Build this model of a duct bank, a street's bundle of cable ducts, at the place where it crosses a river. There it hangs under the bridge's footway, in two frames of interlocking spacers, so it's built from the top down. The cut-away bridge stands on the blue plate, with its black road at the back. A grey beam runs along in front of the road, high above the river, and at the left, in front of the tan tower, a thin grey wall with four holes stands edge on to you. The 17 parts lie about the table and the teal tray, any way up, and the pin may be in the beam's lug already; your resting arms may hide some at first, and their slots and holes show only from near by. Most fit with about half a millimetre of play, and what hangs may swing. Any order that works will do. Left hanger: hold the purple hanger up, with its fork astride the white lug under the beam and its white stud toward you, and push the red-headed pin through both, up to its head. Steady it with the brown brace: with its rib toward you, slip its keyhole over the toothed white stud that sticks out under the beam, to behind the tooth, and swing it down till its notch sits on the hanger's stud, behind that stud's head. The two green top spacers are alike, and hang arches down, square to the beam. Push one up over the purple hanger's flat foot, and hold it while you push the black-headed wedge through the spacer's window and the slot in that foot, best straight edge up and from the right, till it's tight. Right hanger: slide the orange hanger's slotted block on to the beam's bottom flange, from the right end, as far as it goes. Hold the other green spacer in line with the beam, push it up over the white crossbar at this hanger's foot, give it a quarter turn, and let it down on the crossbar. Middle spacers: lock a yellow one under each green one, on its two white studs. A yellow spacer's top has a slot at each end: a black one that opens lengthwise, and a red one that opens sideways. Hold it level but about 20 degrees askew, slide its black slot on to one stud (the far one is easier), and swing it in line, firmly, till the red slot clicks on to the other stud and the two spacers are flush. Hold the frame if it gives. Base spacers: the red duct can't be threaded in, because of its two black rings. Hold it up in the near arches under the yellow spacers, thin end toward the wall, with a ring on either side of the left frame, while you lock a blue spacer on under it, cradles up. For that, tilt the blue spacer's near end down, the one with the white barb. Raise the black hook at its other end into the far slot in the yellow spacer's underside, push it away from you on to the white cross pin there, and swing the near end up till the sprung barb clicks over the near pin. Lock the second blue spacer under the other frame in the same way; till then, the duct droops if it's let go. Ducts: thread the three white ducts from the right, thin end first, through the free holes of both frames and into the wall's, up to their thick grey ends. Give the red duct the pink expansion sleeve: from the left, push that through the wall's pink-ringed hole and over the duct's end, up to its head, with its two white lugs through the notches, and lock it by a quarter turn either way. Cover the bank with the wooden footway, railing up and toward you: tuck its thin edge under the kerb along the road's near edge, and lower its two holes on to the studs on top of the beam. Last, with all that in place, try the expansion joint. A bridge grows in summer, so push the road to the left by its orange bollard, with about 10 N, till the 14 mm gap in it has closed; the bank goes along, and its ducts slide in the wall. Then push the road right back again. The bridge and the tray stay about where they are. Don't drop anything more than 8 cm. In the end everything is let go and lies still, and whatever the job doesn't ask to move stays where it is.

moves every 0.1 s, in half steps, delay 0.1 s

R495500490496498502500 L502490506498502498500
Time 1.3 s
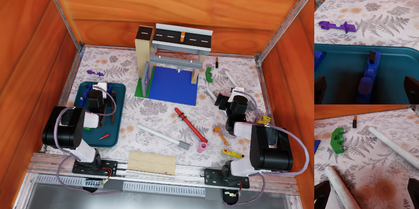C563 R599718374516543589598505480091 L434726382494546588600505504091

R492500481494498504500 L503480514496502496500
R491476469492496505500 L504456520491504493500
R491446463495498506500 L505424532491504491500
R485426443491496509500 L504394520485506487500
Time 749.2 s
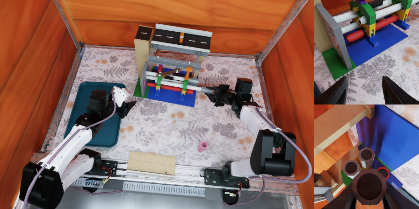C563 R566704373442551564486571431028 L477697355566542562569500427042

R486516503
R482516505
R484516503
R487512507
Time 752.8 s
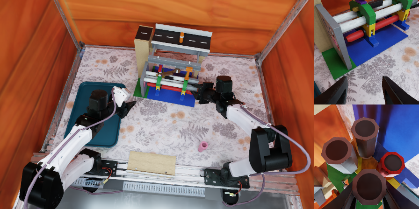C563 R548704376443551564486571431028 L477697355566542562569500427042

hold
hold
hold
hold
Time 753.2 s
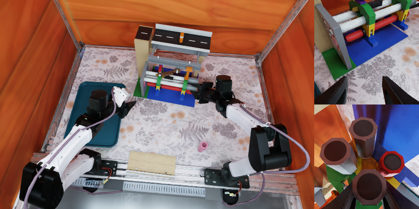C563 R548704376442551564486571431028 L477697355566542562569500427042

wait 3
R498498500 L514500497496508502509
R498500498 L528500494495516506509
R498500498498500500532 L548492498493528513514
R498500498498500500532 L566488499493540519509
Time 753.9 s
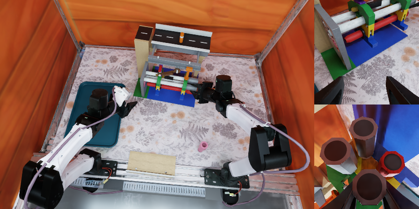C563 R547704376442550564486571431030 L478697355567544560567500426053

R498500498500500500527 L592486493494556527514
R502506498 L609490485492568531510
R506508498 L624498472493578533506
R506508500 L627508462493584535500
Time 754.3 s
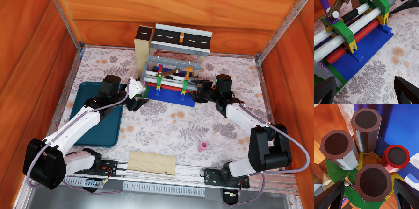C563 R546703376440549563486571431059 L493691358573553543547507412069

R514508479494500498500 L628522443491588533500
R523508458492498499500 L625530434490590531500
R538496445492498499500 L620540418488590527500
R547484436494498498500 L615546408488592525500
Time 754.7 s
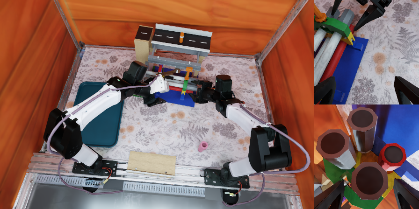C563 R546703376440550562486570430059 L513690357576563517512513401069

R580464449 L608554393486592523500
R601458462500498496500 L603560383484594521500
R596468468499494488500 L591568366481592518500
R576466474505490482500 L581572357477592516500
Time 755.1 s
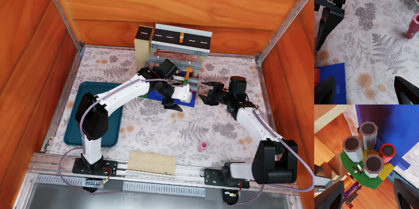C563 R560697370442550564483570430059 L538695345567572482462513408069

R556464471509482465500 L562576346475588514500
R556464467510480451500 L550576345473586514500
R567458454511474437500 L526570355471574512500
R576454442510470425500 L511562369471564512500
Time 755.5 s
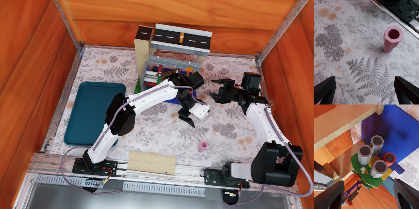C563 R569691369446556563498574433059 L554705327551574455426510433069

R578458423505464417500 L490546397473546512500
R575464408501460414500 L481534419475534512500
R564478402501456414500 L475522444475520512500
R556490401501454414500 L477516460477512512500
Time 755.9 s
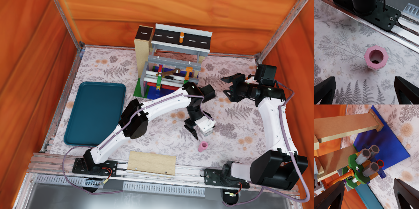C563 R579681364458567561535574443059 L558711315538573443413507451069

R544504418507454413500 L477516468477506514500
R539510441513454413500 L479516470479506514500
R537510457519456412500 L482516471479504514500
R535512465521458412500 L482518471479504514500
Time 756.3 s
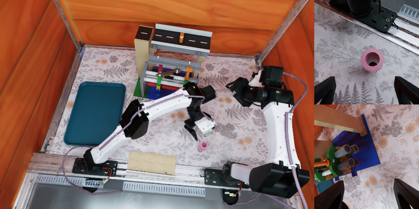C563 R585678356473576559571557459059 L557711314537572441412507454069

R538512471519462412500 L482518473481504514500
R543504482521464412500 L486508479487502509500
R544494492520470422500 L491498487492502505500
R542492495518476430500 L495494490
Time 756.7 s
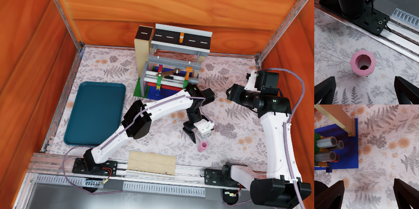C563 R587678352489577563594529482059 L555714312532569435411499454069

R536494497514484445500 L498494502502498500500
R530496498511490457500 L503496510508498497500
R524498498508496469500 L503496512508496497500
R522502496504500480500 L503496512508496497500
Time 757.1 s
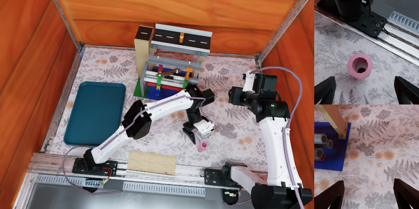C563 R589677352499574568599508493059 L555713311531568434411498455069

R518504495503502486500 L503496512508498497500
R515504493503502488500 L503496512508498497500
R513504493503502490500 L503496512508496497500
R512502495501502492500 L503496512508498497500
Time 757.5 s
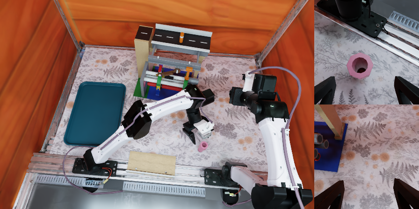C563 R591677352502573568600504493059 L555713311531568434411498455069

R508498497 L501496510508498497500
R504500500 L501490510508498497500
L501488508506498498500
L500488506
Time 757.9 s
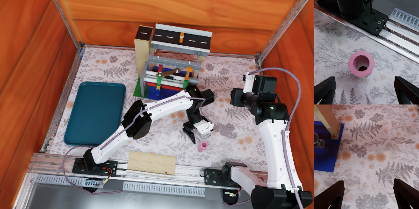C563 R592677352505573569600500493059 L555714311532570436411499455069

L500494502
hold
hold
hold
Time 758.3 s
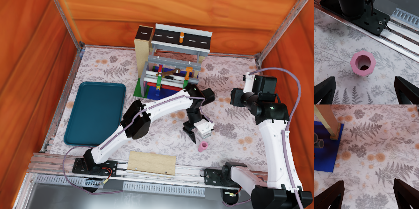C563 R592677352505573569600500492059 L555713312533570437411500454069

hold
L500502504504494502500
L501504510508488503500
L497514514509474511500
L499520516507462517500
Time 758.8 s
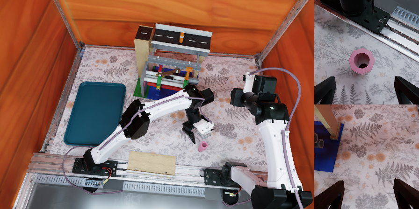C563 R592677352505573569600500492059 L554714312533571438412499452069

L495534516508444525500
L495544516510432527500
L495550510514424525500
L505548508522422518500
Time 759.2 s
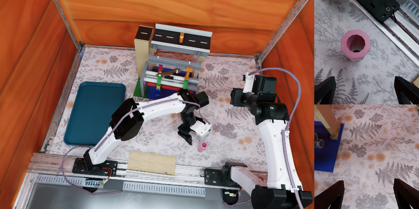C563 R592677352505573569600500492059 L549719312535579450429488431069

L512542505529418510500
L521538506534416501500
L519526511535412489500
L519514516536408479500
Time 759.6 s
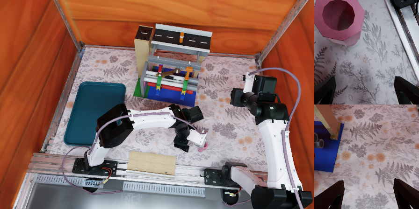C563 R592677352505573569600500492059 L543727308538589474459491409069

L516500525532410469500
L518486529529414462500
L532464527521420458500
L544446523515424457500
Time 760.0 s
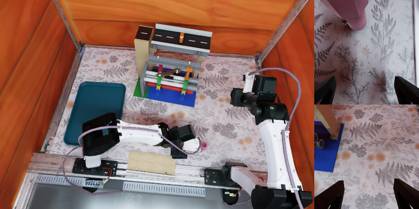C563 R592677352505573569600500492059 L539731305548588503495506400069

L571414510506424451500
L580394500498424452500
L574402498497436458500
L568410502495448462500
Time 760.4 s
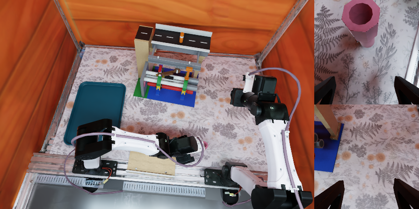C563 R592677352505573569600500492059 L546722302558579521527506404069

L539446513498464476500
L522474518501476486500
L515484517503484492500
L515486513505490494500
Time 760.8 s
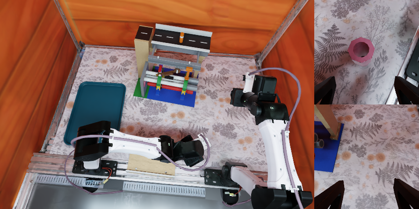C563 R592677352505573569600500492059 L551715301562574528541500409069

L517486511505492494500
L517486511507494493500
L517488509506496496500
L514492505504498496500
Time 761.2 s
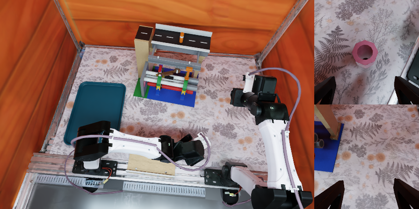C563 R592677352505573569600500492059 L551714302562572531545500411069

L510498503
L506508500
L504510500
L504508498
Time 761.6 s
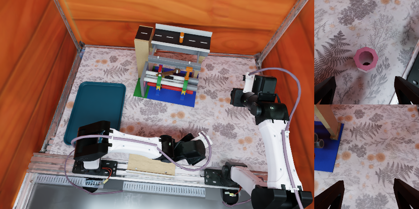C563 R592677352505573569600500492059 L552712303563571532546500411069

L504504500
L502502500
hold
hold
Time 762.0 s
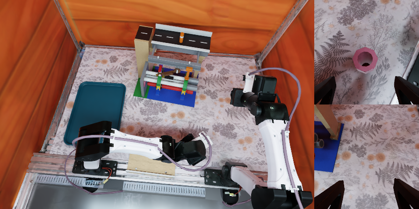C563 R592677352505573569600500492059 L553713303563571532546500411069

hold
hold
L500512498500494504500
L500522498500488506500
L504518496500472504500
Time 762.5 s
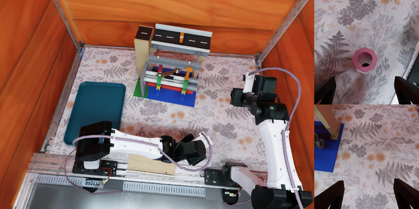C563 R592677352505573569600500492059 L553714303562571533546500411069

L504504496498456502500
L502492498498444500500
L494492502500436500500
L481500512500444504500
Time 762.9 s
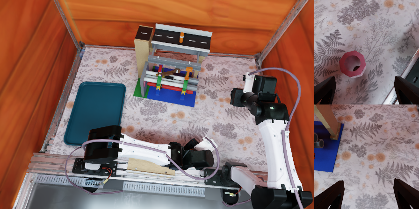C563 R592677352505573569600500492059 L558713299558570542560498420069

L471506516501454508500
L464508521503468510500
L467506519503478510500
L471508514505488510500
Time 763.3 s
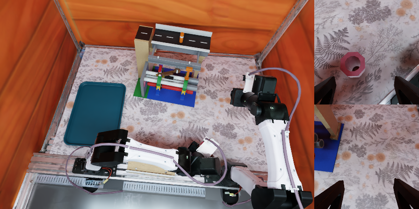C563 R592677352505573569600500492059 L558713299551570550573496432069

L477506510505492510500
L481506508505494510500
L481506508503494510500
L484506505503496508500
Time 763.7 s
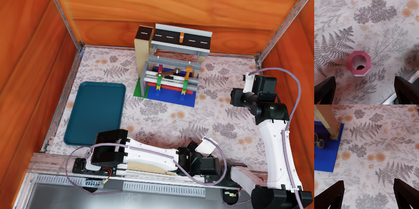C563 R592677352505573569600500492059 L557713300548570553576497435069

L488504505502498506500
L492502503
hold
hold
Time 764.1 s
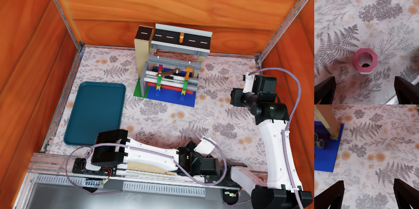C563 R592677352505573569600500492059 L555713301545571555577500436069

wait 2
L512504503498502496500
L523508508496504494500
L529518516498504494500
L536524519498504494500
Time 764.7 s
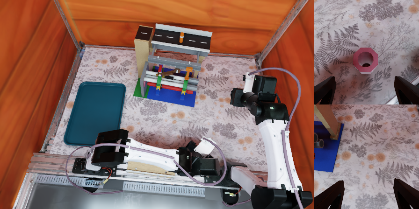C563 R592677352505573569600500492059 L555714301545571555577501436069

L532518519498504494500
L528514522498504494500
L528508520498504494500
L525506516498504494500
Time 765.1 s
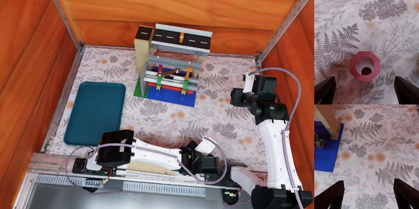C563 R592677352505573569600500492059 L557718303544571556577502437069

L523510516498504496500
L521508516498504496500
L523508516498504494500
L521506514496504494500
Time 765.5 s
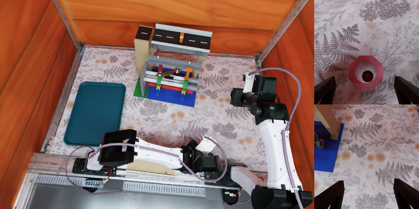C563 R592677352505573569600500492059 L558720305543571556578503437069

L521506514498504496500
L517508515
L517506513
L517502511498504496500
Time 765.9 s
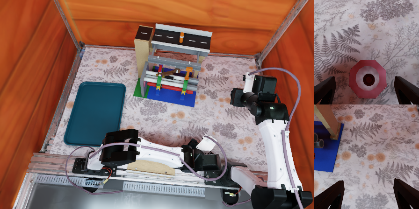C563 R592677352505573569600500492059 L558722307543570557578503437069

L517500509496504496500
L515500507496504496500
L515500507496504496500
L514500505496504496500
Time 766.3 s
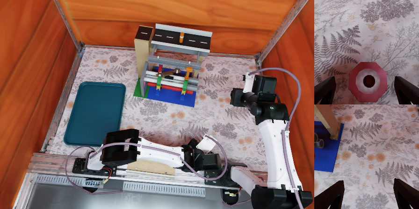C563 R592677352505573569600500492059 L559722307543570557578503437069

L512498503496504496500
L512498499
L508500497
L506500498
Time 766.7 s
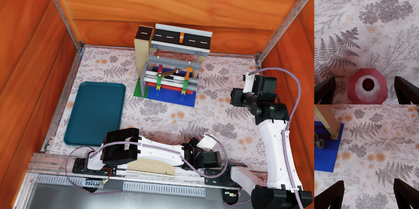C563 R592677352505573569600500492059 L560722308544571555577501436069

hold
hold
hold
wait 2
L498500502502498500460
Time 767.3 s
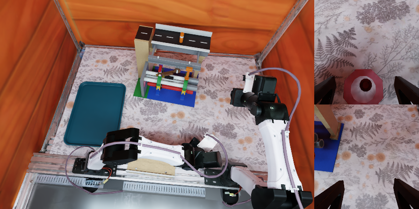C563 R592677352505573569600500492059 L561722307545571554577501436069

L498500502502498500460
L498500502502498500460
L498500502500498500466
L498500500500498500467
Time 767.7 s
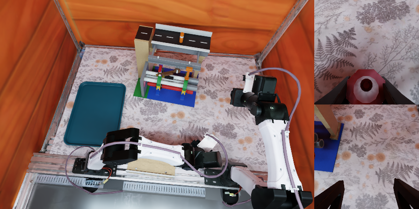C563 R592677352505573569600500492059 L561722307545571554577501436034

L498500500500498500467
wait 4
L498500500502498500538
L498500502502500500538
L498500502502500500532
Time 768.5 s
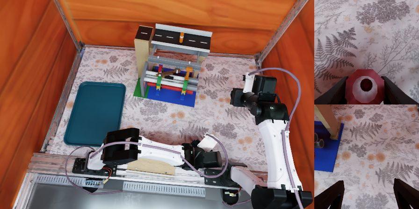C563 R592677352505573569600500492059 L561722308545571554577500436054

hold
hold
hold
hold
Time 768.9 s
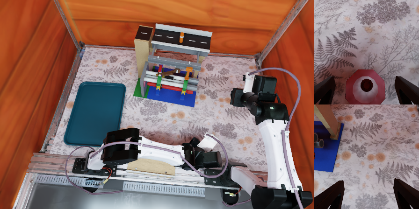C563 R592677351505573569600500492059 L561722308545571555577501436071

hold
hold
L498500496
L497500492
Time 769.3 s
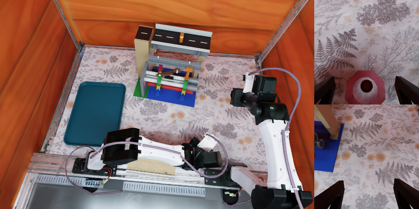C563 R592677351505573569600500492059 L561722308545570555577500436071

L481490486500500504500
L464478481502498506500
L457464469500498504500
L454446458
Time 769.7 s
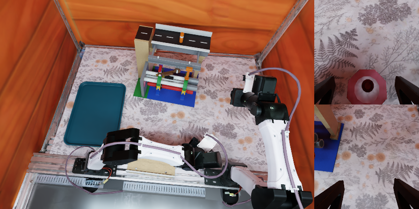C563 R592677351505573569600500492059 L560722307544570556577502437071

L467438459498502498500
L473442468
L478460482
L481474491
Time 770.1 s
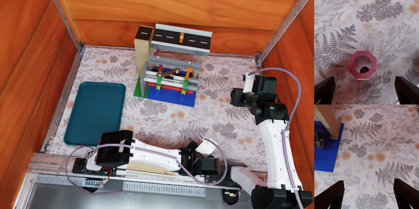C563 R592677351505573569600500492059 L557717302545570555577501436071

L483474493
L487472493
L487472493
L489472493
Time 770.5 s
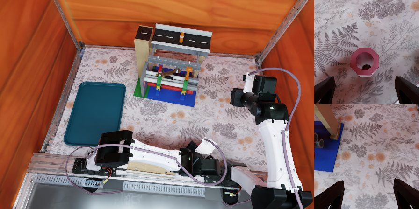C563 R592677351505573569600500492059 L556717302544571555577502436071

L492472495
L496478496
L498488498
hold
